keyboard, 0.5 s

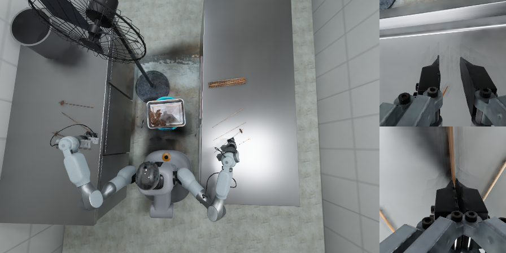R 328 1300 62, 30 80 51, -51 -32 80, 2. L -708 1270 80, -2 97 25, -19 24 -95, 18. Camera 2109, 0 99 11, 100 0 0

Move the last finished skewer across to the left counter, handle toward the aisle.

R> r12 e10 x2
